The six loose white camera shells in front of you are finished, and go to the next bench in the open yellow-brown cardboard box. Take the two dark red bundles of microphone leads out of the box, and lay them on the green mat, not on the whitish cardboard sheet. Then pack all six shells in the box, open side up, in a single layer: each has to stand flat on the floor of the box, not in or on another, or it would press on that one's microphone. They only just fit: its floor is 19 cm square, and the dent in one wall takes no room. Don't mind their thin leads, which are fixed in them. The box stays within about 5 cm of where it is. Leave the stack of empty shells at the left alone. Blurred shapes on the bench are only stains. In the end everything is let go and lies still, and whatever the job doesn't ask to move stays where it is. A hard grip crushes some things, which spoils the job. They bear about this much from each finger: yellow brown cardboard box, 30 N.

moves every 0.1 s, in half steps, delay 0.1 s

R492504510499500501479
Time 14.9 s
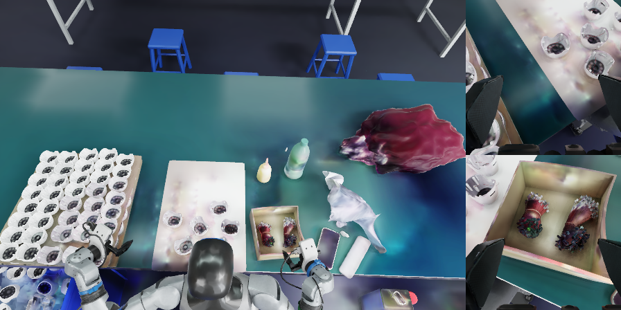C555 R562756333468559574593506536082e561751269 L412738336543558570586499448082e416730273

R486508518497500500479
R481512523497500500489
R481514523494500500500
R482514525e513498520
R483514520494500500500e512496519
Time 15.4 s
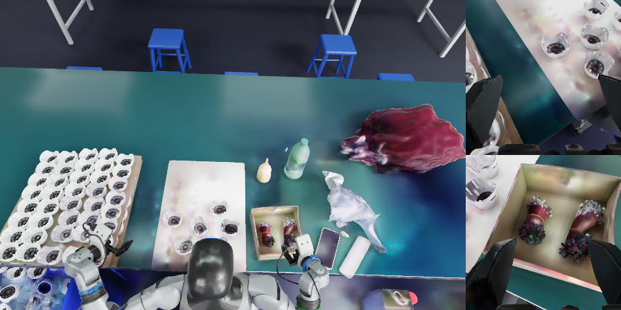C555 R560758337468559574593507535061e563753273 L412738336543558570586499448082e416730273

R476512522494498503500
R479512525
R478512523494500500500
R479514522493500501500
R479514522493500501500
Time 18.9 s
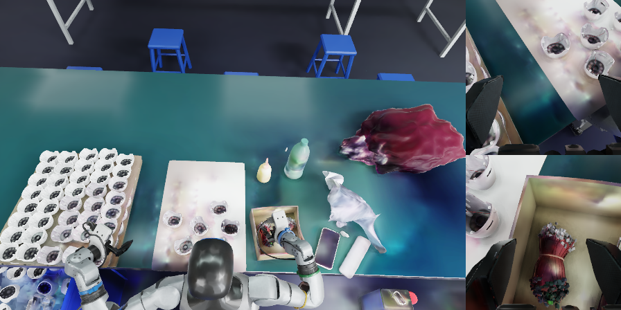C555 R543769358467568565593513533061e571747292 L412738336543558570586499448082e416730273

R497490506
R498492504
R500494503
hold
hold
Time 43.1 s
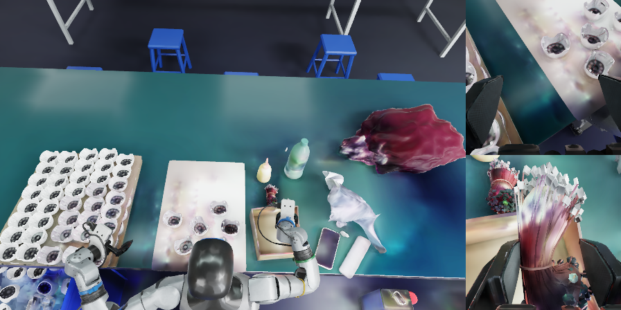C555 R563765369525567570597482483049e569746304 L412738336543558570586499448082e416730273

R475500523
R474500521
R474502521
R472500523
R479502516
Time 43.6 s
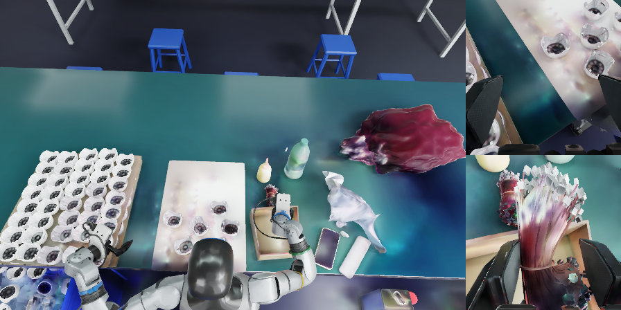C555 R559763375525567570597482483049e567745310 L412738336543558570586499448082e416730273

R479504516496496501490
R478504520
R472504526497494500490
R473504524496494498490
R476504524
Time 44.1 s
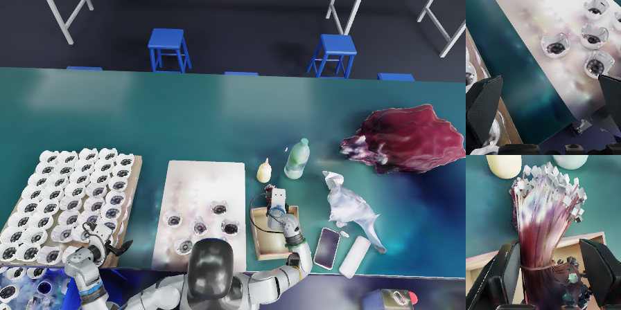C555 R555763379523569569597483485049e564745316 L412738336543558570586499448082e416730273

R476502524
R482504519
R482502519499496499490
R479502522499494499490
R473500527499492499490
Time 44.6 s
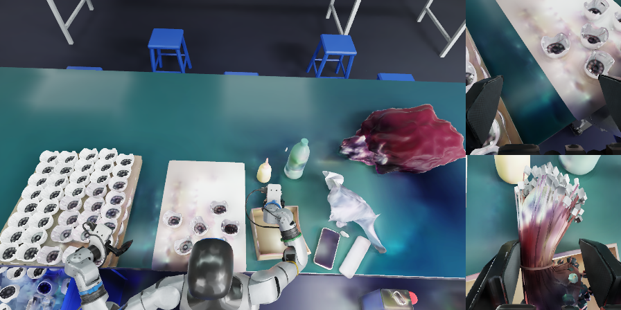C555 R551763384522569569597483486049e561744321 L412738336543558570586499448082e416730273

R475502529499494499490
R475502529499494499490
R475502526497494497490
R479500519
R478500520e472504520
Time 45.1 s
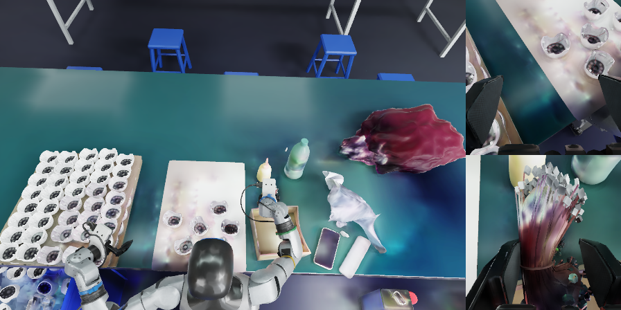C555 R547764390520570568598482489049e557742326 L412738336543558570586499448082e416730273

R476500524500494497490e471502521
R475496529501494499490
R483492529
R475496529500494497490
R472498528500494497490
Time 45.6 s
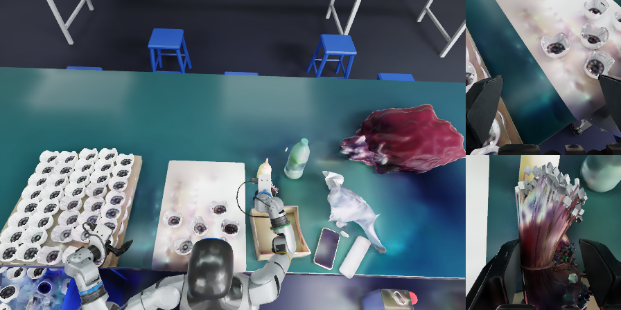C555 R543764395519571568598482491048e552742330 L412738336543558570586499448082e416730273

R478498523
R476502522500494497490
R473504524500494497490
R470506527499494499490
R472506528
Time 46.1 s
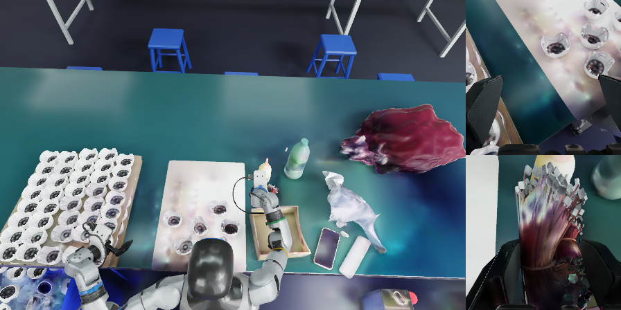C555 R539765399518572568598481494048e548739333 L412738336543558570586499448082e416730273

R475506529500494497490
R475506526500494497490
R484512518499496496490
R487520509
R490524507499496496490
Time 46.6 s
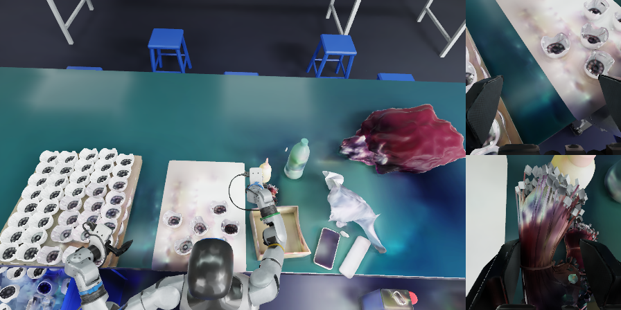C555 R536769404517573566598481495048e544736336 L412738336543558570586499448082e416730273

R487524506497496497490
R490528504496496496490
R490524507
R488512508
R491516505500496497490
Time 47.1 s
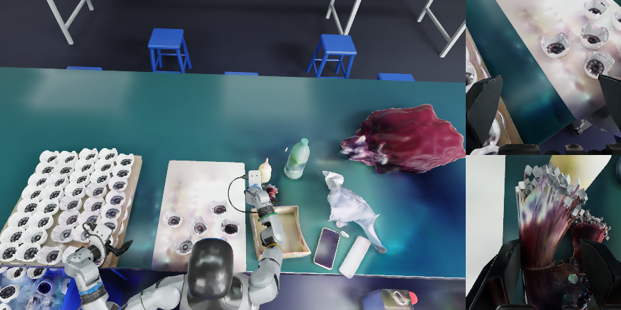C555 R535776404517575563598481496048e542738336 L412738336543558570586499448082e416730273

R490522504
R490528504497496497490
R490526507
R493526507499496496490
R491522508502496496490
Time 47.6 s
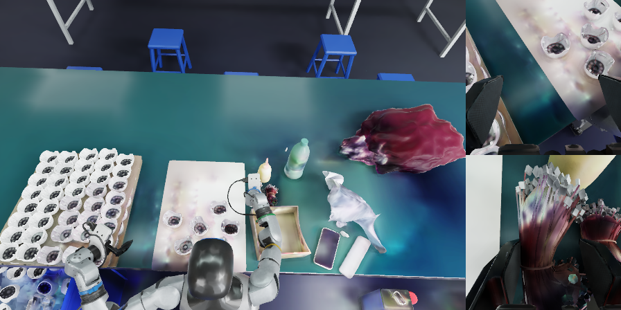C555 R535783403517578561598481497048e540739336 L412738336543558570586499448082e416730273

R491514508502496496490
R490508509502496496490
R493510507502494496490
R491504508502494496490
R491500511504494496490
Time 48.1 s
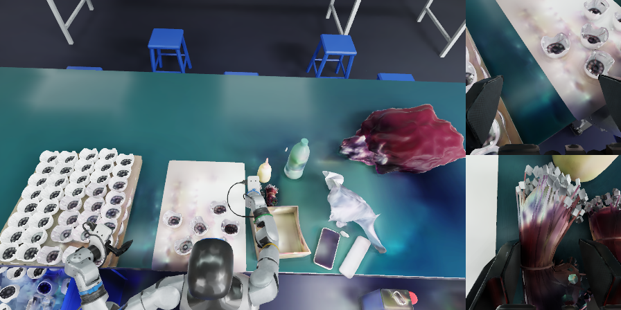C555 R535789403517579559598481497048e537740336 L412738336543558570586499448082e416730273

R493498507502496496490
R491494508503496494490
R490494507502494496518
R490494507502494496518
R488492505502494496513
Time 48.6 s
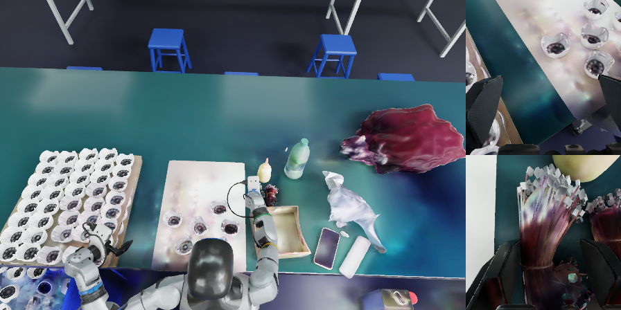C555 R535790404518578559598481496057e536740337 L412738336543558570586499448082e416730273

R490490507502494496500
R491492505
R494496503
hold
R499490499503500500500
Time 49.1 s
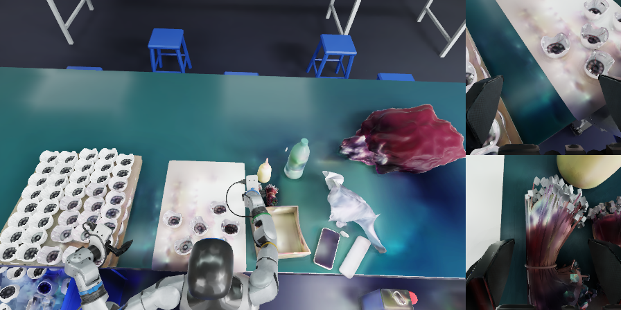C555 R534789405517578561598479499064e536739337 L412738336543558570586499448082e416730273

R500476497
R496468496506500503500
R495468494
R493470495503500506500
R496470496503500506500
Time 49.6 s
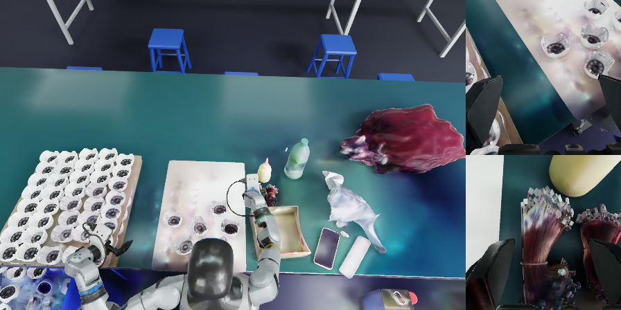C555 R535783404519575563597477498064e539740336 L412738336543558570586499448082e416730273

R497468497504500504500
R497468494504502504500
R497468494504502504500
R497470494503500506500
R497482497
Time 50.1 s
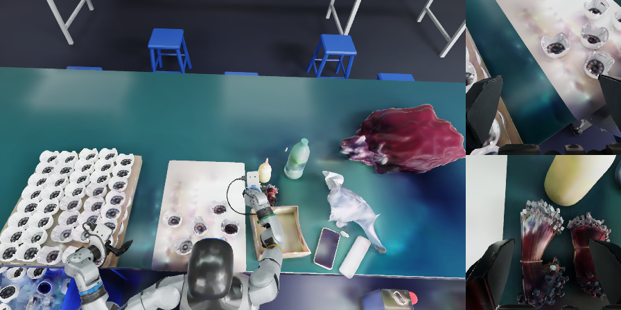C555 R534776404519573566597477497064e542739336 L412738336543558570586499448082e416730273

R497494497
hold
hold
hold
hold
hold
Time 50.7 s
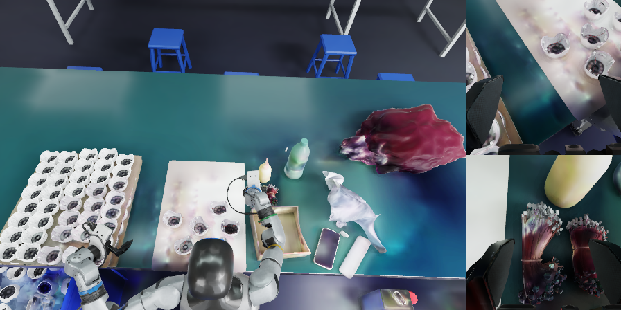C555 R534774404518573566598478498064e543739335 L412738336543558570586499448082e416730273

hold
hold
hold
R458506490491488508500e488496505
R363512457469458523500e462484515
R290508418450430532500e438472524
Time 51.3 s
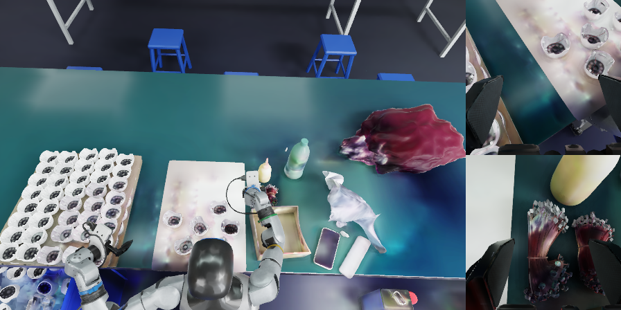C555 R529775402512576564598483503064e542738336 L412738336543558570586499448082e416730273

R309504406451432526500e441472518
R404506436470462511500e470484509
R470508470487486504500
R493504493
hold
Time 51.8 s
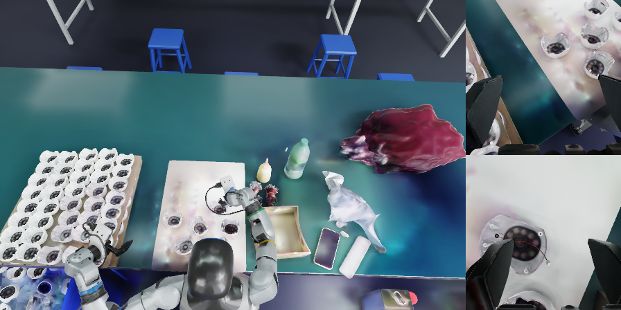C555 R502775390482588544593501537064e533734339 L412738336543558570586499448082e416730273

hold
hold
hold
hold
hold
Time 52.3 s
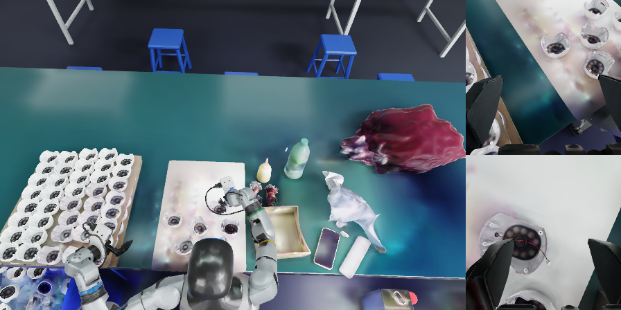C555 R502775390482588543593501537064e533734339 L412738336543558570586499448082e416730273

R499510499496500498460
R499520496490502495460
R500526494488504492465
R504530496488504492484
R506532495488504492495
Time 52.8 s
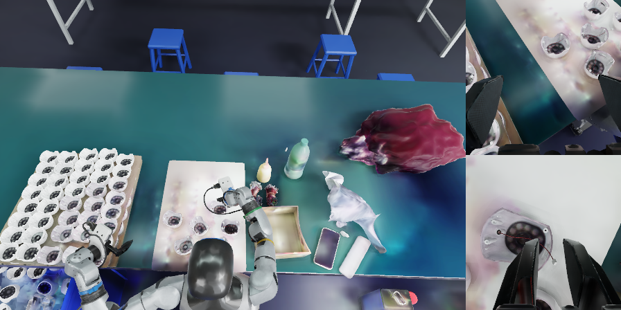C555 R501778389483591538593502537018e530733339 L412738336543558570586499448082e416730273

R507532496488504492500
R506534497492502494500
R510536502497502494500
R510528502
R507522502
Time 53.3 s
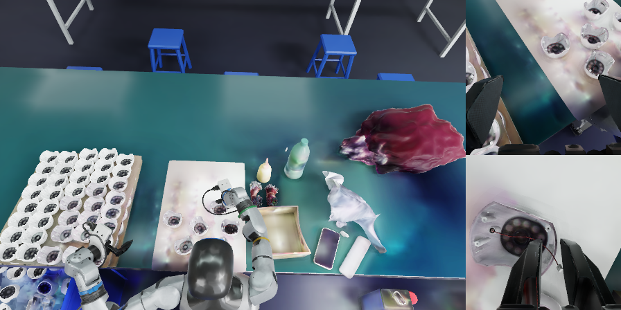C555 R500784388486594533593501536015e525731340 L412738336543558570586499448082e416730273

R506518500
R506516500
R506512500
R506510497
R506510497
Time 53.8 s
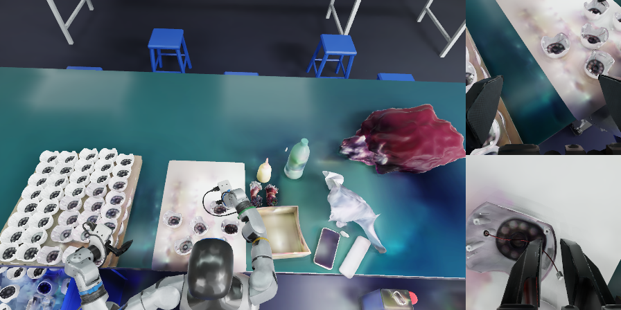C555 R501787388487594533594501535015e525732339 L412738336543558570586499448082e416730273

R503508497499500499485
R503504500499500499485
R504506499
R504504499
R503504500
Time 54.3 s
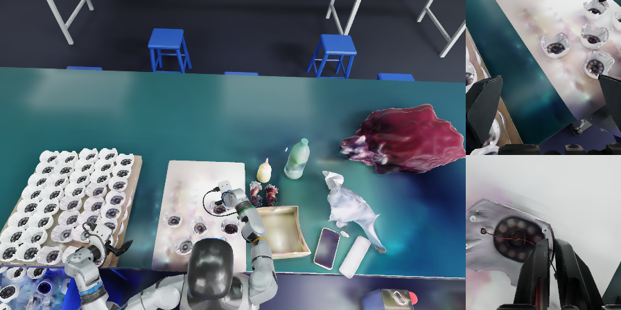C555 R501787388487594532593501535005e524732339 L412738336543558570586499448082e416730273

R504492499499496499496
R504480499499490499496
R503470497499486499496
R497462500503484500496
R497466500501488501496
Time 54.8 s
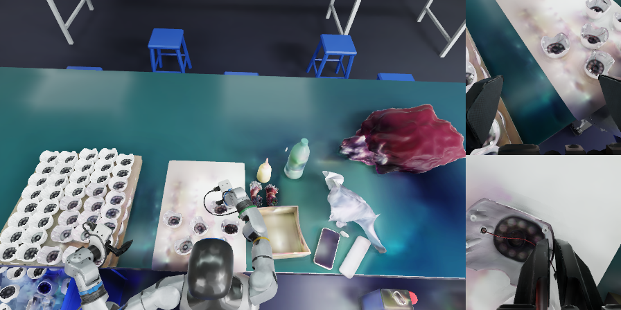C555 R502785388486594531592500540005e525730340 L412738336543558570586499448082e416730273

R497466497501484501496
R499464496499478501496
R500462494500474500496
R503468494501478499496
R505470490500478500496
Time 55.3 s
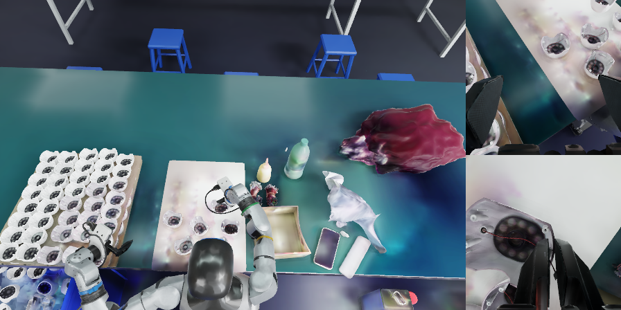C555 R502778387482594529585500553005e529727340 L412738336543558570586499448082e416730273

R505466490500476500496
R509464489500474500496
R506472489500478500496
R509474486500478500496
R509474483500476500496
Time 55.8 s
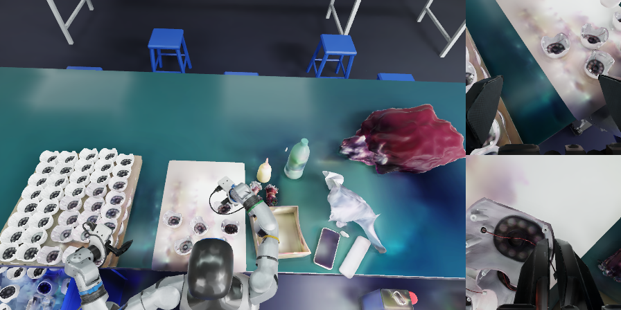C555 R504773385477594525575501567005e534723340 L412738336543558570586499448082e416730273

R513470485501474501496
R508474488501478501496e526470493
R509478486503478503496e529470490
R508482479500476503496
R510482475498474504496
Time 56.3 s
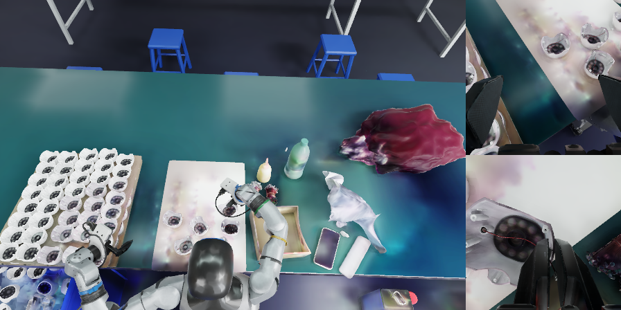C555 R508769382475594521562499578005e541718339 L412738336543558570586499448082e416730273

R505482482500478503496
R512482486503478503496
R513484485503476503496
R516482482503474503496
R511484485503478503496
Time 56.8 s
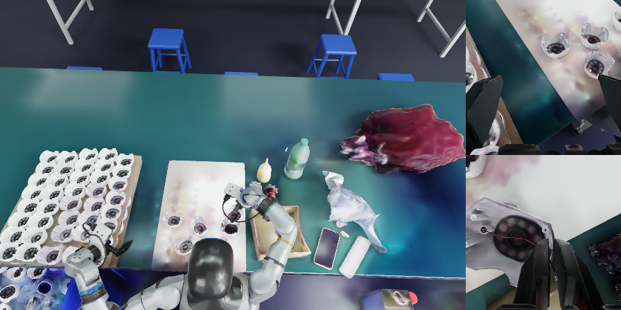C555 R512767376470594514547501588004e548715336 L412738336543558570586499448082e416730273

R512484486503478503496
R513486485504476504496
R518486484506474503496
R512488486504478502496
R512492486501478501496
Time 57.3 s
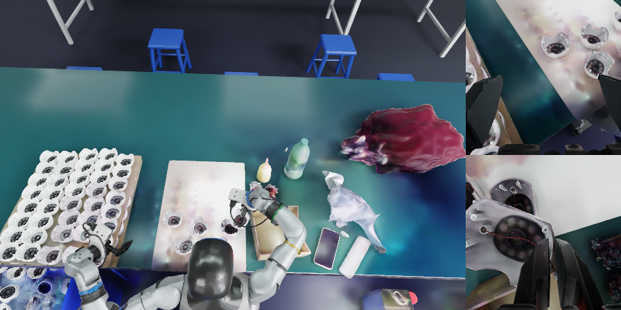C555 R516766371468594509530501595004e554712332 L412738336543558570586499448082e416730273

R515492484503478503496
R519490482503476503496
R513492485503478503496
R515492487503478503496
R518492484503478503496
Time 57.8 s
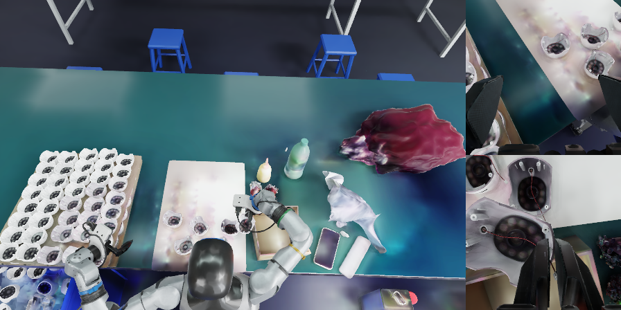C555 R520766366466594503513502599004e558712328 L412738336543558570586499448082e416730273

R521492484503476503496
R515492487503478503496
R515492487503478503496
R516492485503478503496
R518492484501478501496
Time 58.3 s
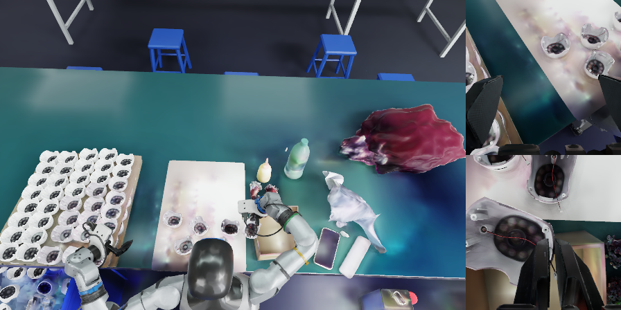C555 R525766362465594497496502600004e562711324 L412738336543558570586499448082e416730273

R518492487503478500496
R516492488504480502496
R515494489503484503496
R513494491503484503496
R510492493501486501496
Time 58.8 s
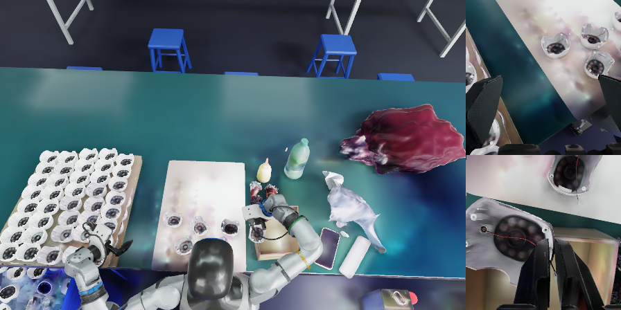C555 R528766357466594491480502598004e564711321 L412738336543558570586499448082e416730273

R512492495503488500496
R511492498504490502496
R510494499503494503496
R507494499503494503496
R507494499501494501496
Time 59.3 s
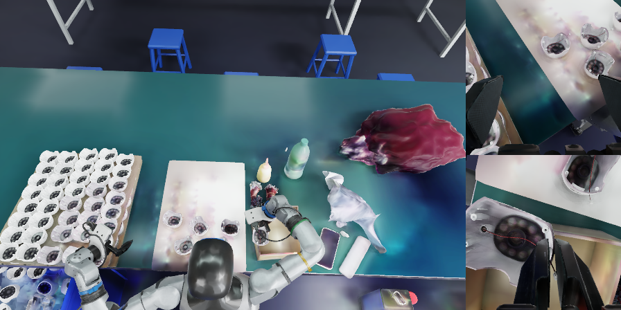C555 R530766355467594488471502596004e566711319 L412738336543558570586499448082e416730273

R510492499503494500496
R508492500501496501496
R508494500503496503496
R507494502503496503496
R507494502504496502496
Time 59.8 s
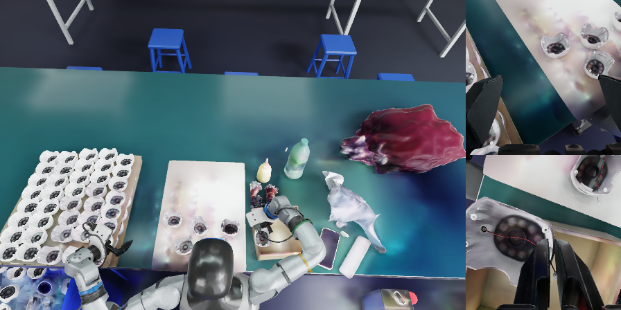C555 R532766353467593486465502594004e566711318 L412738336543558570586499448082e416730273

R507494502503496500496
R508494500501496501496
R507494499501496501496
R508494500501498501496
R507494502503496500496
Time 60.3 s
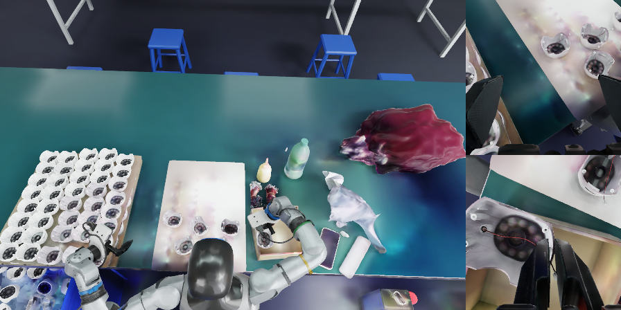C555 R533766352468594484461502592004e567711317 L412738336543558570586499448082e416730273

R507494502
R507494502503498503496
R506494503
R503494506e497490500
R501492507e497490500
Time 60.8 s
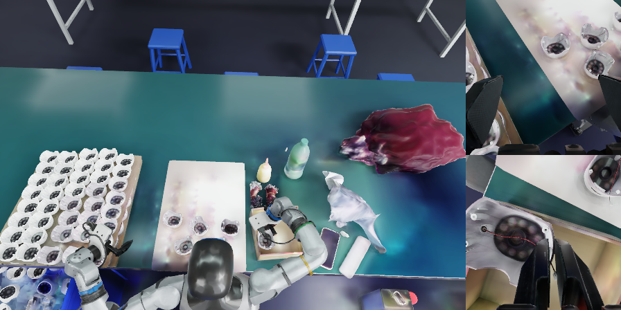C555 R534766351469594483457502590004e567711317 L412738336543558570586499448082e416730273

R500494506
R500496506
R497490508
R497492506
R497496503
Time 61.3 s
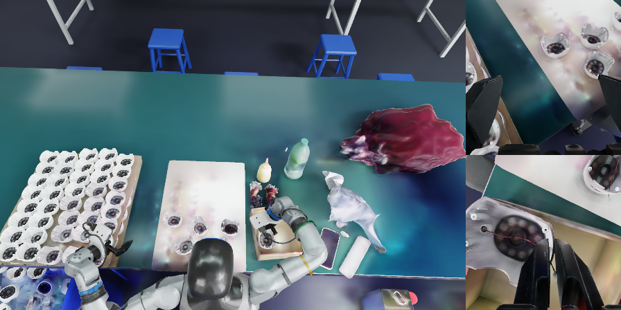C555 R535765351468593484458501591004e567711317 L412738336543558570586499448082e416730273

hold
hold
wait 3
R501506499499496499496
R501512499497492497496
R503522500497492497496
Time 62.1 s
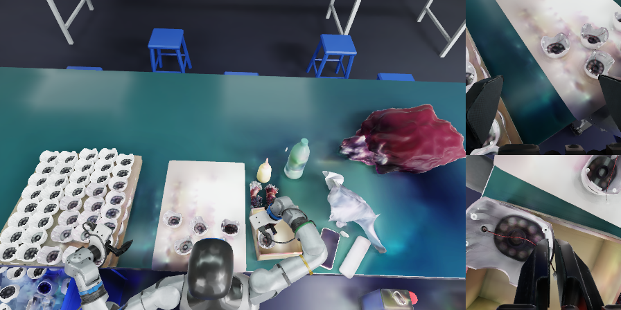C555 R534765351468593484457501590004e567711317 L412738336543558570586499448082e416730273

R506532500
R506536500
R504536502
R504530499
R504530499
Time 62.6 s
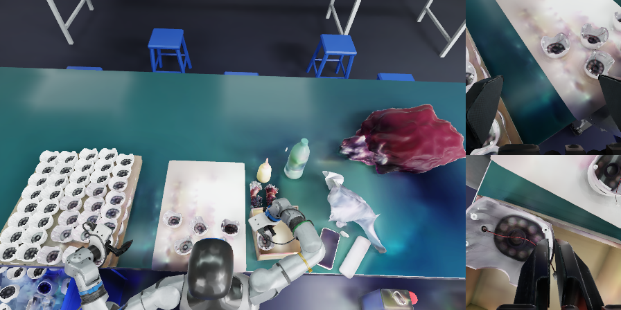C555 R534771351469593482455502589004e566713319 L412738336543558570586499448082e416730273

R504532499
R503536500
R504536502
R504530499
R500528497
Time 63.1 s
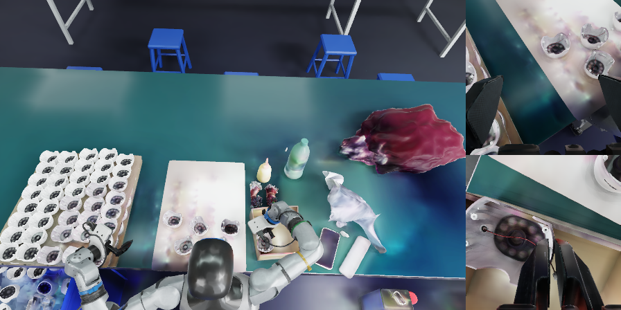C555 R534778351468593482456502590004e566716321 L412738336543558570586499448082e416730273

R496530496
R492534494
R497524494
R499520496
R502520496
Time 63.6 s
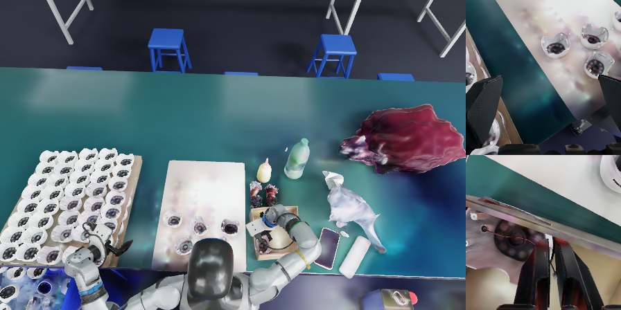C555 R532783351468593482456502590004e565718322 L412738336543558570586499448082e416730273

R502518496
R504514499
R504510499
R504508496
R504506496499498499514
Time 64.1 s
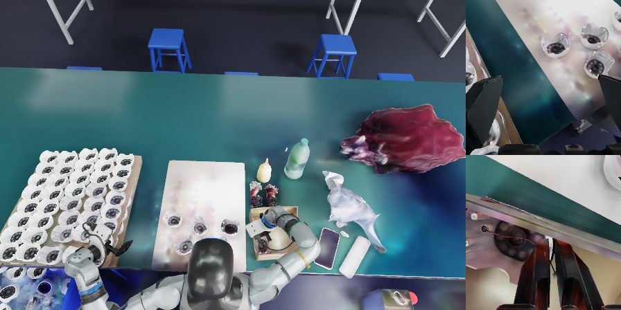C555 R532785351469593482456502590004e565719323 L412738336543558570586499448082e416730273

R503506497499498499509
R503504497
R503504494
R502504496
R503502497
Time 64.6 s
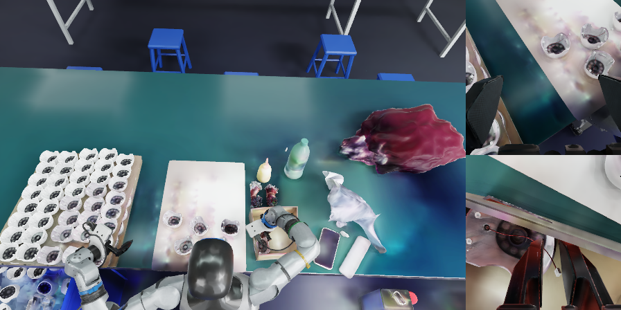C555 R532786351469593482455502590013e565719323 L412738336543558570586499448082e416730273

R501490499
R500476500
R499466501
R497464503
R494462503
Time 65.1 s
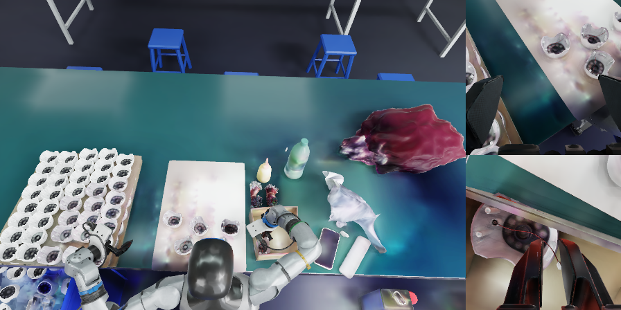C555 R534783350471594482455503589013e565718322 L412738336543558570586499448082e416730273

R494472503
R494470503
R494466503
R494462505
R493462504
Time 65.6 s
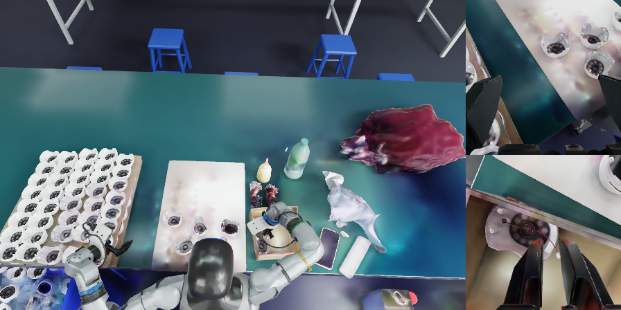C555 R534777350471594481454503589013e566715320 L412738336543558570586499448082e416730273

R494462503
R494470503
R494482503
R494490503
R494492505
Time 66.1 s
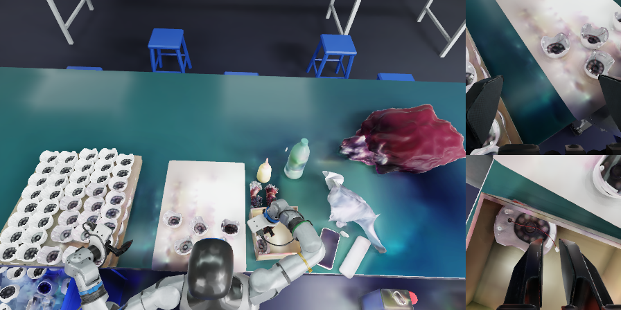C555 R534772350471594481454504589013e566713319 L412738336543558570586499448082e416730273

R494494505
R494494505
R494494505
R496494504
R497496503
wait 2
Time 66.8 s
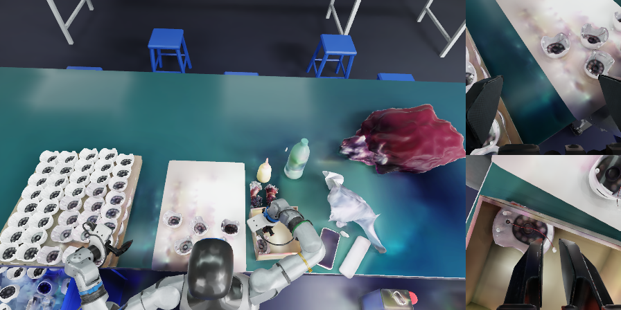C555 R533771351470594482455503589013e566713320 L412738336543558570586499448082e416730273

hold
R497500503e499500501
R485502511501498501500e492504512
R467504520501494501500e483508526
R449506530501492504500e473512538
R433506537501492504500e462514548
R420506537501492507500e452516552
R406508537501492507500e442518553
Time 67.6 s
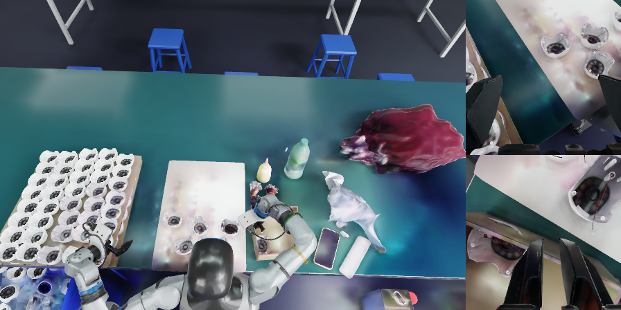C555 R522772355469593479449502586013e560715327 L412738336543558570586499448082e416730273

R395508531500492508500e433520551
R388506523498492507500e426520546
R388504513498494507500e423520537
R391504505498494507500e424518529
R395504495498494507500e427516521
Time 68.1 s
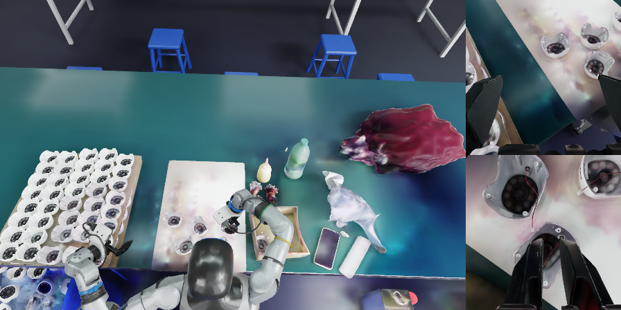C555 R496775359466590473441501580013e543720338 L412738336543558570586499448082e416730273

R407502490497496506500e433514512
R424502488497498506500e444510507
R444500489498498504500e457508504
R465498494e473504500
R483498499e486500499
